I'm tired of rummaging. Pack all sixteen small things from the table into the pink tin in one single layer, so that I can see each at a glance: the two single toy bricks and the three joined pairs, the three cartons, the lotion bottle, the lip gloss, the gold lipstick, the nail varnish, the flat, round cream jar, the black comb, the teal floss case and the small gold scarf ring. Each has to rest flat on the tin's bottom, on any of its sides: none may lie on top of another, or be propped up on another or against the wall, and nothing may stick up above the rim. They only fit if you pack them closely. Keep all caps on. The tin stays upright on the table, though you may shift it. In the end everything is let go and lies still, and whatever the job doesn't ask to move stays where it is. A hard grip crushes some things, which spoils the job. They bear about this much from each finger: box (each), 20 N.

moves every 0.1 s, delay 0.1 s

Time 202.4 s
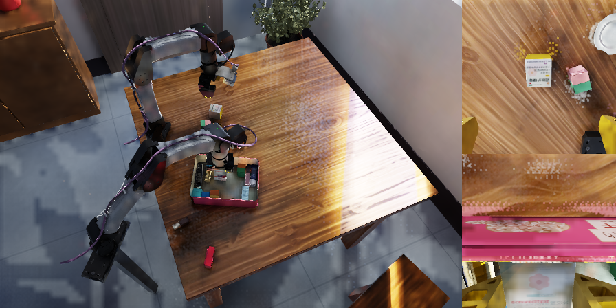C557 R490766405500600509600501492043 L483729480509600497475499403092

R493495500496500499500
R491494500496500498500
R489493500495500498500
R490490499496500498500
R492490498497500498500
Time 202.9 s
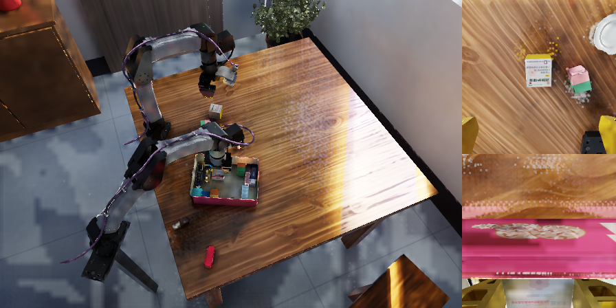C557 R488767406499600507600501492043 L483729480509600497475499403092

R490492498496500499500
R489494498496499500500
R490494497496499500500
R490494497497499500500
R491494496497499500500
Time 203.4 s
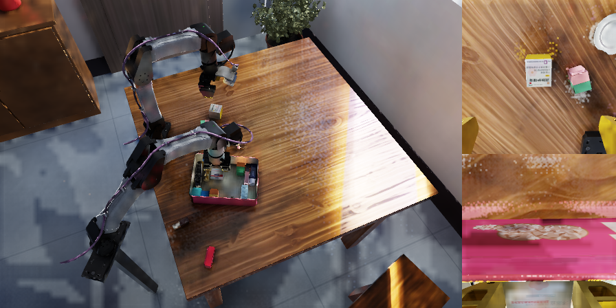C557 R487767406500600506600500491043 L483729480509600497475499403092

R491494496497499500500
R492494496497499501500
R492494496497499501500
R492494496497499501500
R493494496497499501500
R493494496497499501500
R495494495
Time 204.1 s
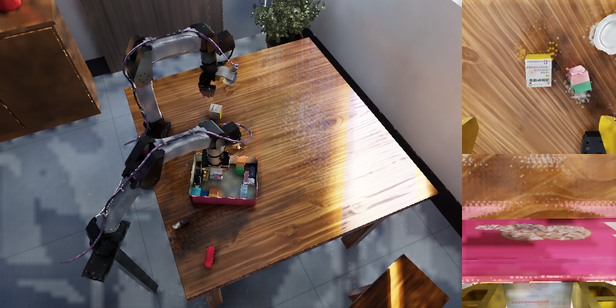C557 R485767406500600505600500492043 L483729480509600497475499403092

R498494495
R500494496
R502495497
R503495498
R504495499
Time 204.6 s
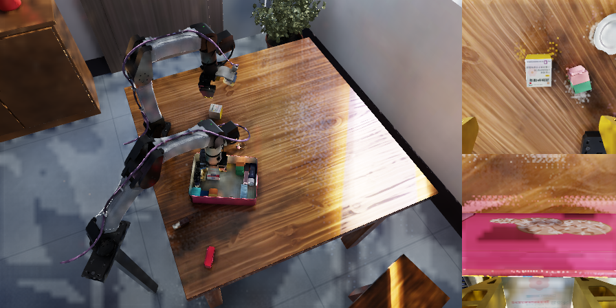C557 R483767406498600502600502493043 L483729480509600497475499403092

R505495500
R506496501502501498500
R506497502502501497500
R505497502502500497500
R504498503
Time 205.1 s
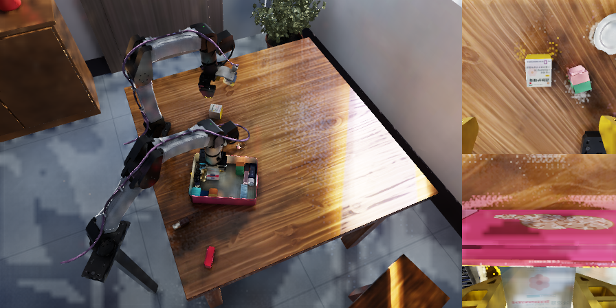C557 R483766405497600502600503493043 L483729480509600497475499403092

R505500503
R505501503
R505502503
R504502502
R503501502
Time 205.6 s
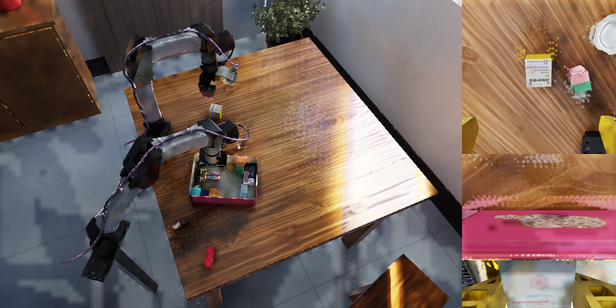C557 R483765406499600503600501493043 L483729480509600497475499403092

hold
hold
hold
R500501499499500501514
R500501499499500501510
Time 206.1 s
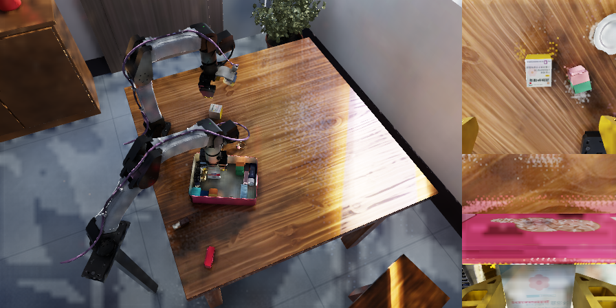C557 R484765406500600504600500493046 L483729480509600497475499403092

R500501500499500501505
hold
hold
R498503499
R497505497
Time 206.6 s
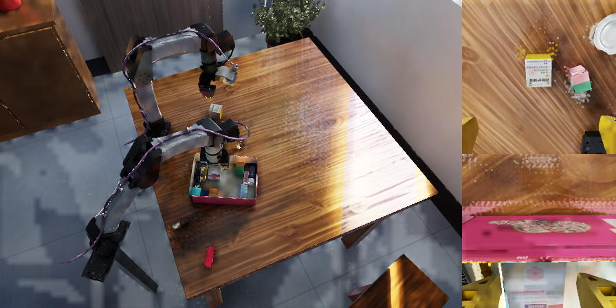C557 R485764407501600505600499493054 L483729480509600497475499403092

R493498495497500503500
R491491492496500504500
R491471493496500504500
R491455493497501504500
R494453490500504502500
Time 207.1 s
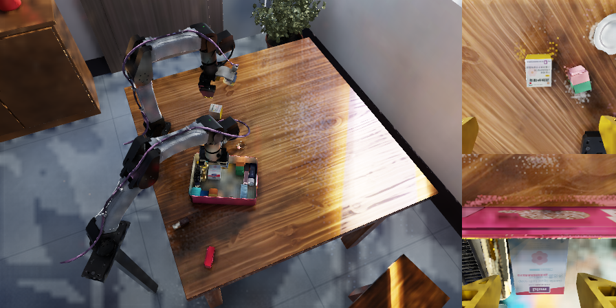C557 R484758406500600503600500493054 L483729480509600497475499403092

R494462485502508501500
R485480467504519500495
R481483454508529497495
R474484439509538495495
R479483440511543491495
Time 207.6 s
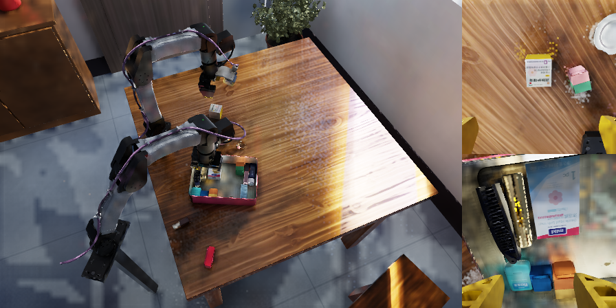C557 R476750393497600501597503477049 L483729480509600497475499403092

R477489440511545490495
R474495438509545491495
R474497440508544491495
R476497443508543491500
R485505456507535491500
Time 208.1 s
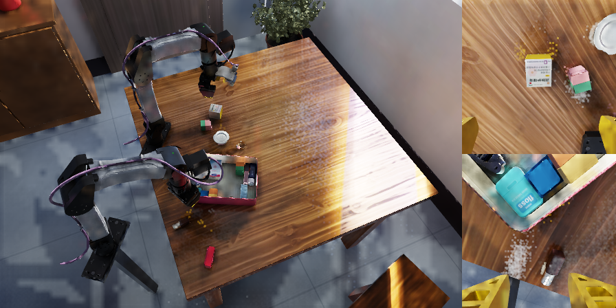C557 R460747364504600505572501430040 L483729480509600497475499403092

R491514466506526492500
R496523480504515494500
R497527487503508496500
R502517495503504496500
R507507500503503494500
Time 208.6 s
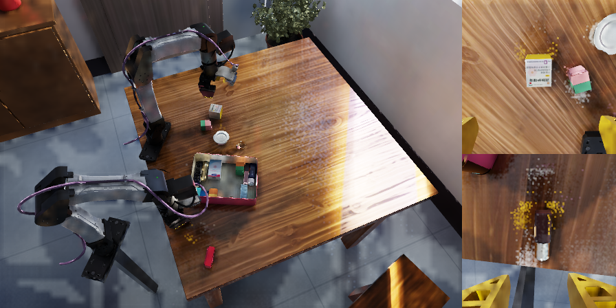C557 R452753351506600505551501414040 L483729480509600497475499403092

R509501503504502493500
R507500502503502494500
R505501502503502495500
R504500501503502496500
R504500501503502497500
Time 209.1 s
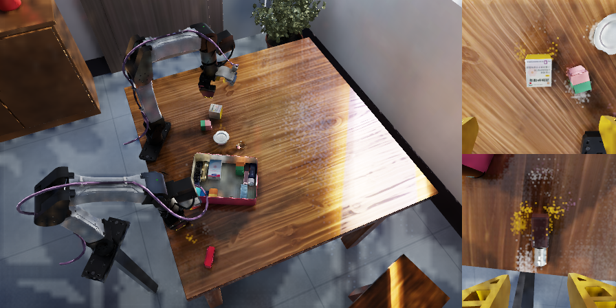C557 R453754351509599506551500414040 L483729480509600497475499403092

R503500501502501498500
R502500502
hold
hold
hold
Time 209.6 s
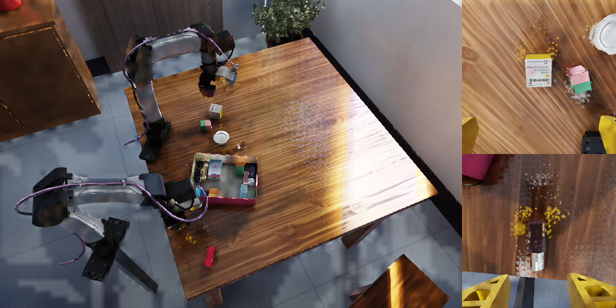C557 R455754351512599506549500413040 L483729480509600497475499403092

hold
R501504502501500499500
R503507503501499498500
R505517505502498498500
R506522506502498497500
R506521506501498498500
R504521505
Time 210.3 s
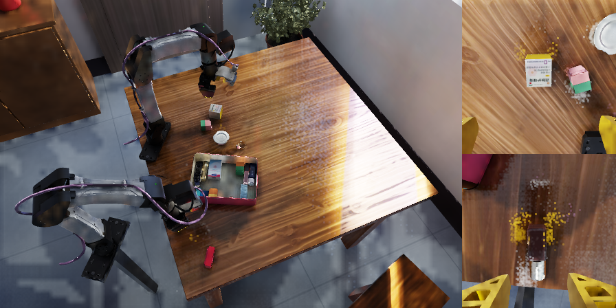C557 R455758352515599508549500413040 L483729480509600497475499403092

R504521504500497500500
R501522503
R500520503500497502500
R501517503500497502500
R499515503499497503500
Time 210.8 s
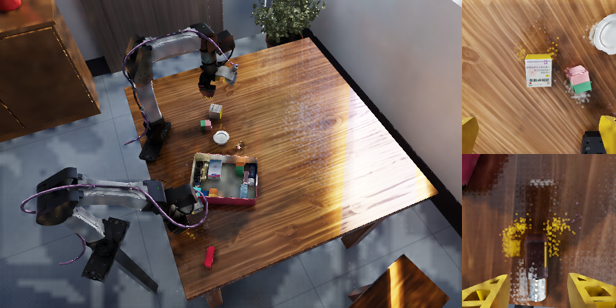C557 R456764352516598508549499413040 L483729480509600497475499403092

R496515502499497504500
R493516500498497504500
R492515500498497505500
R494513501498497504500
R496510501499497503500
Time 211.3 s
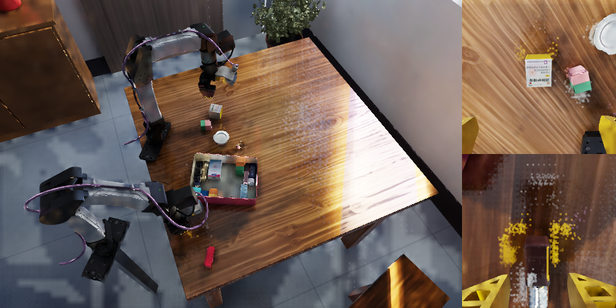C557 R455766352515599508549500413040 L483729480509600497475499403092

R496508501499497503500
R496508501499497503500
R496508501499497503500
R496508502499497503500
R496507501499497503500
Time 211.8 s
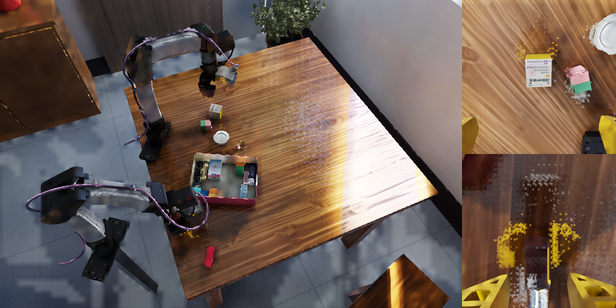C557 R455767352514599508549500413040 L483729480509600497475499403092

R497504502499497502500
R499502502
R499500501
hold
hold
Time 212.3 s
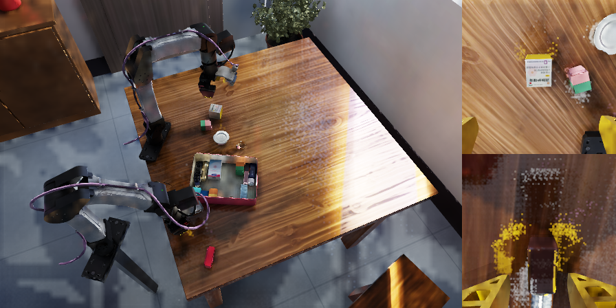C557 R454769352512599507552500414040 L483729480509600497475499403092

hold
R500500500500501500473
R500500500500501500473
R500500500500501500486
R500500500500501500495
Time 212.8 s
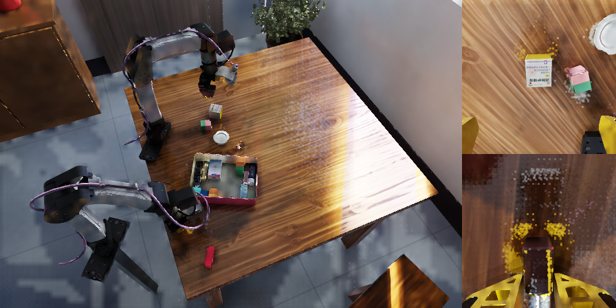C557 R454769352512599507552500415018 L483729480509600497475499403092

R500500500500501500495
R500500500500500500495
R495491498499500503505
R489482496498500505500
R489459496498500505500
R490438497499500504500
R503436503500497500500
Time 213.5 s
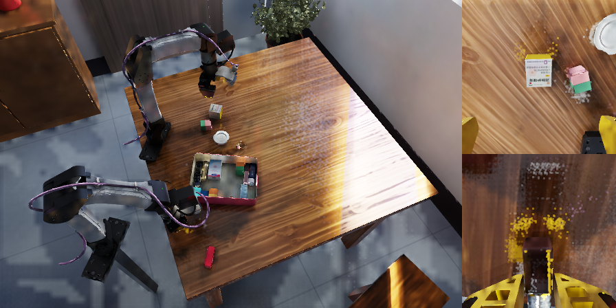C557 R453764352508599506552501415018 L483729480509600497475499403092

R510446507501493499500
R522469518499480503500
R535483528497467506500
R549491537496456508500
R552492539495451508500
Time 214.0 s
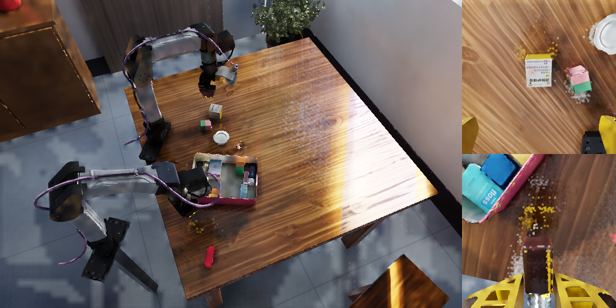C557 R467748359509599508567500426018 L483729480509600497475499403092

R553488538495448507500
R551487536494447506500
R541493529495455505500
R530500522495463504500
R514510511496476505500
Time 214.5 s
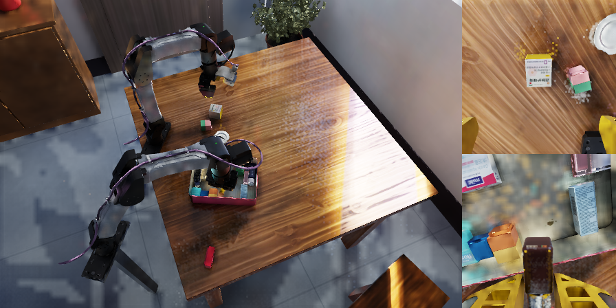C557 R495746378506600508597497474018 L483729480509600497475499403092

R508516506497485504500
R499514500497492504500
R497507498498496503500
R497501498498497502500
R497499498498498502500
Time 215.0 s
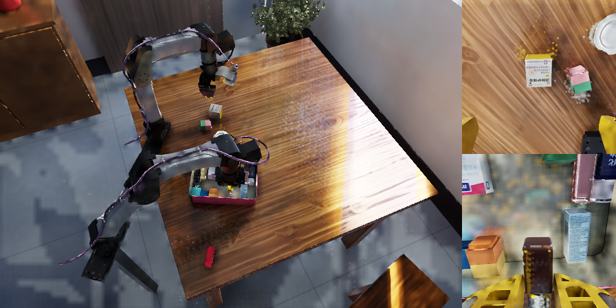C557 R500751381503600507599498489018 L483729480509600497475499403092

R497499498499498502500
R497499498498498502500
R497500498498499502500
R497501498
R497502498
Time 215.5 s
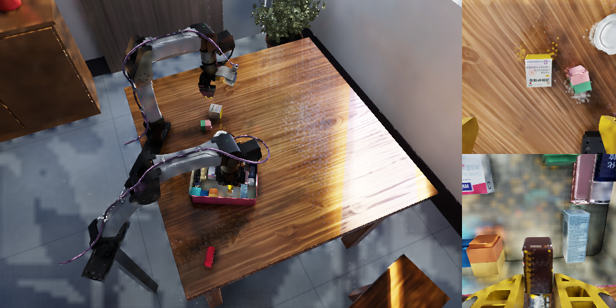C557 R500750381502600507600498490018 L483729480509600497475499403092

R498501498
hold
hold
hold
hold
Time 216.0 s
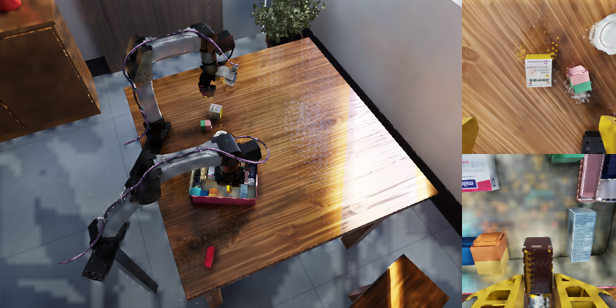C557 R499750381500600506600500490018 L483729480509600497475499403092

R504507501502499499500
R507513503503499498500
R508523502504498497500
R508532501504499497500
R508532500505499497500
R510524502506500496500
R511521503507500495500
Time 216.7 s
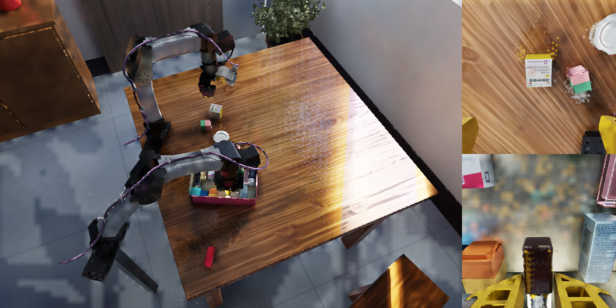C557 R497760380498600505600502493018 L483729480509600497475499403092

R510522502507501496500
R506519500507501497500
R505514499506501498500
R506508499506501498500
R507502500506502498500
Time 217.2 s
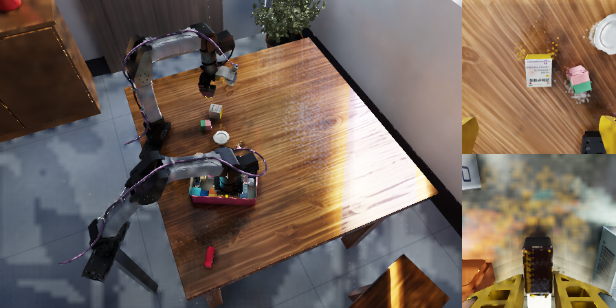C557 R497767380499600506600502494018 L483729480509600497475499403092

R509500500506502498500
R511499499506502499500
R517501498507502499500
R521503498508502500500
R516503498507502501500
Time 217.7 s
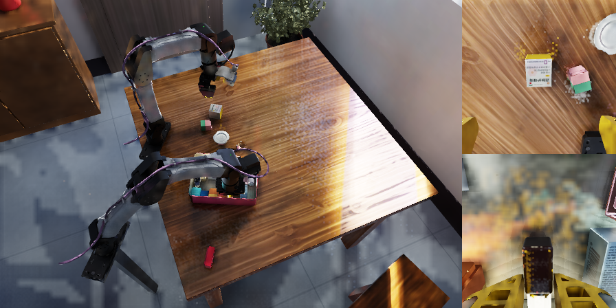C557 R500768380500600509600500494018 L483729480509600497475499403092

R512501498506501502500
R509501498505501502500
R509500498505501502500
R509500496505501502500
R506500496505501502500
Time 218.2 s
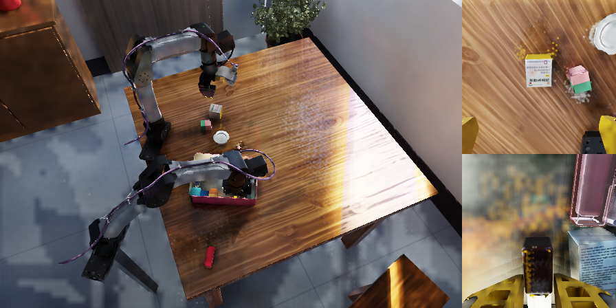C557 R505768380501599512600500494018 L483729480509600497475499403092

R507499496505501501500
R506498496505501501500
R507498497505501500500
R506499497504502501500
R504499497504502501500
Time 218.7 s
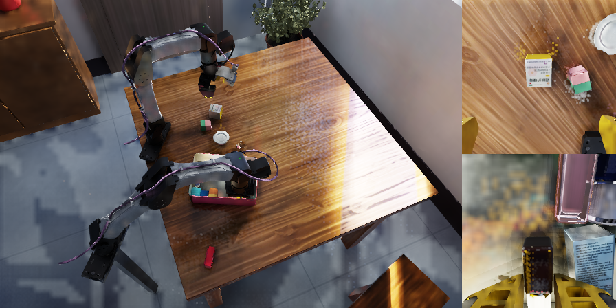C557 R508767380502599513600499494018 L483729480509600497475499403092

R503500498504502501500
R501500497504502501500
R501500497504502501500
R501500497504502501500
R501500498503501501500
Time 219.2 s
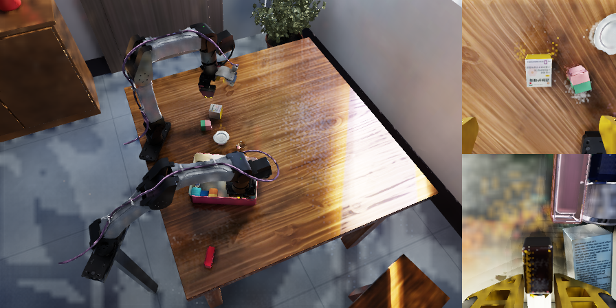C557 R508767380502599515600499494018 L483729480509600497475499403092

hold
hold
hold
hold
R500501499500500500514
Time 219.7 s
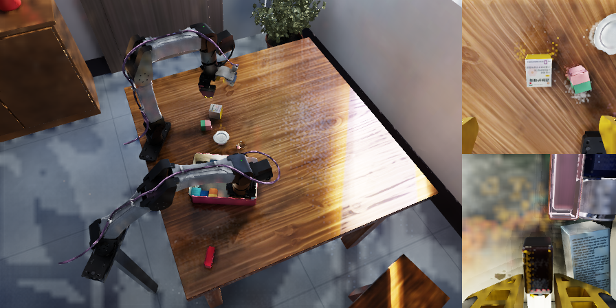C557 R509767379501599517600500493018 L483729480509600497475499403092

R500501499500500500507
hold
hold
hold
hold
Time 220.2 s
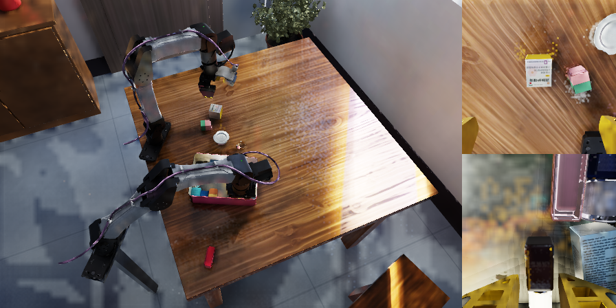C557 R508767380500599517600501493026 L483729480509600497475499403092

hold
R498493498499501501500
R495486497499501502500
R491468495498501503500
R486451494498501504500
R488438492499501501500
R488434491500500499500
R486446476500501496500
R487454462501502492500
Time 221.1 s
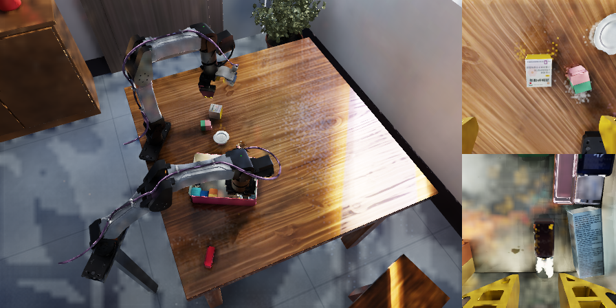C557 R507757377498599516600504492026 L483729480509600497475499403092

R478465443500503493519
R480473434500503491519
R479481431499502491510
R478485432498501492500
R478486433498500491500
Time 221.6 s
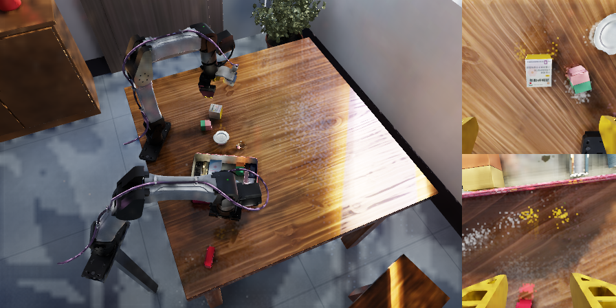C557 R493751351496599516598507484044 L483729480509600497475499403092

R478486433497500491500
R483489441497499491500
R488493449496497491500
R493502466496495493500
R494509478496495495500
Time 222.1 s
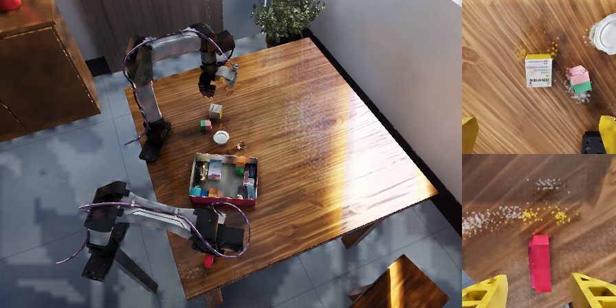C557 R482753326499599516597505477044 L483729480509600497475499403092

R500503489496495495500
R504495494496496494500
R507489496496497493500
R506489496496498494500
R504488497497498495500
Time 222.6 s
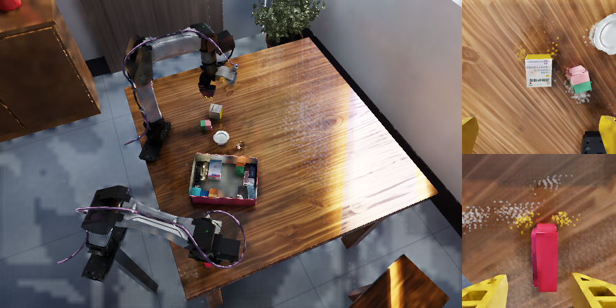C557 R480757323499599516598504480044 L483729480509600497475499403092

R504487497497499495500
R504488497497499496500
R503491498498499497500
R502496499
hold
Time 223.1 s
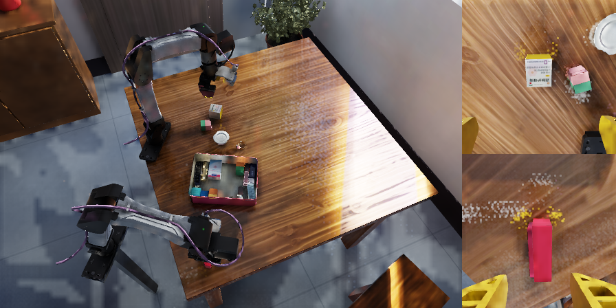C557 R481755322502599514598500482044 L483729480509600497475499403092

hold
hold
R502499501
hold
hold
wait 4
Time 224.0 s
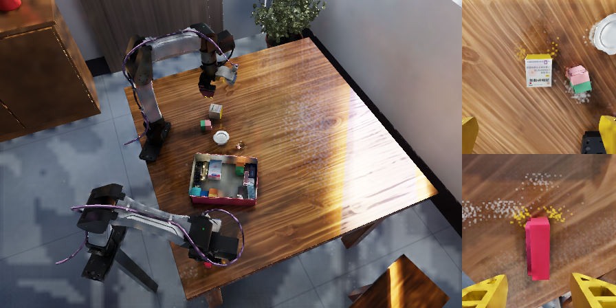C557 R482754322503599513598499482044 L483729480509600497475499403092

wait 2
R502506500
R504510500500500499500
R505517500
R504523500
R500527501500500500500
R497530501
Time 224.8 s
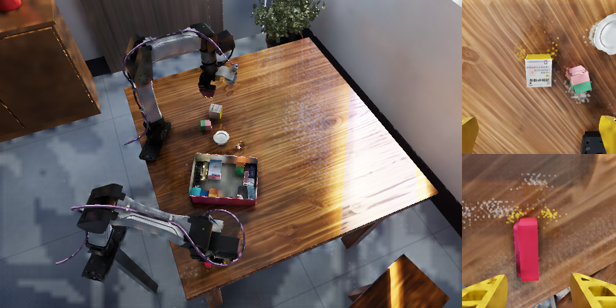C557 R484755321507599513598495482044 L483729480509600497475499403092

R496529501
R496526501500500504500
R492526502501500505500
R489527502501500507500
R487527503501500507500
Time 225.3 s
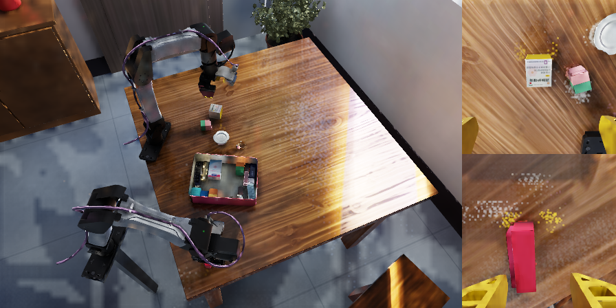C557 R485758321509599512598494482044 L483729480509600497475499403092

R489524503501500507500
R490522502501500506500
R492520502501500506500
R492519502501500505500
R491519502501500505500
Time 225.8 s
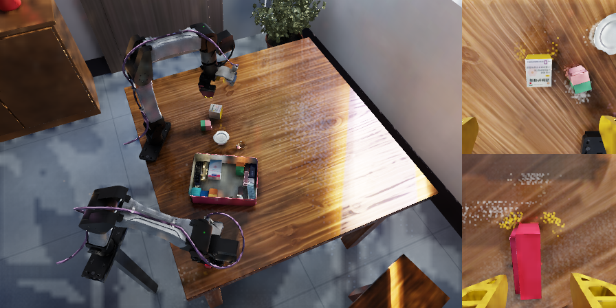C557 R484760321507599513598495482044 L483729480509600497475499403092

R491518502501500505500
R492516502501500505500
R496509501500500503500
R499503501
hold
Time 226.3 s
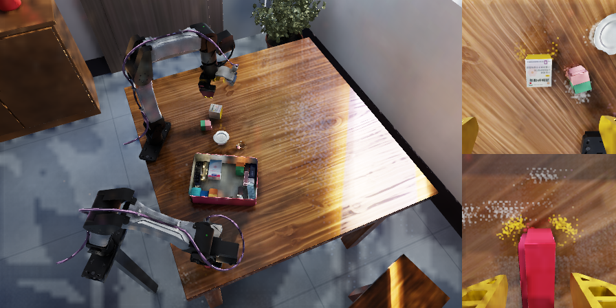C557 R482765322503599513598500482044 L483729480509600497475499403092

hold
hold
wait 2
R499499500500500500475
R499499500500500500474
R499499500500500500486
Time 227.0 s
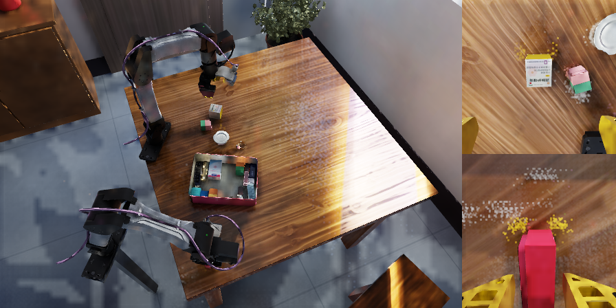C557 R482765322503599513598500482027 L483729480509600497475499403092

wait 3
R496491501500500502507
R492483501501500504500
R490462502501500505500
R489442503501501505500
R499435515499500502500
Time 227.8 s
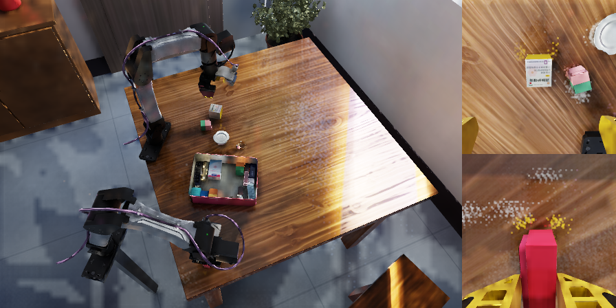C557 R481762322500599514598503482022 L483729480509600497475499403092

R503437527498499500500
R507453548498498500500
R510468560498499501500
R510478566497500502500
R512485567497501504500
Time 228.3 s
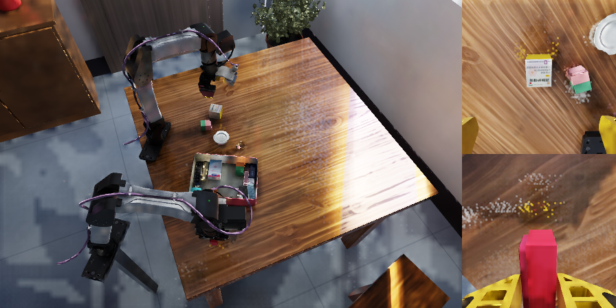C557 R487745338503599511599498490022 L483729480509600497475499403092

R511493565496502506500
R510496563496503507500
R510495558495503506500
R510493554495503506500
R510499541497503504500
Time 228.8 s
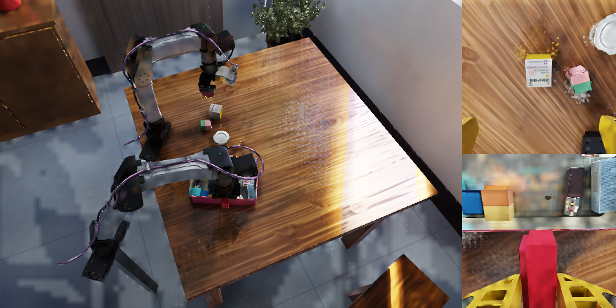C557 R496742369503600509600498496022 L483729480509600497475499403092

R508507529498504504500
R503514515498505504500
R505516510498504503500
R502511504498503503500
R502504502
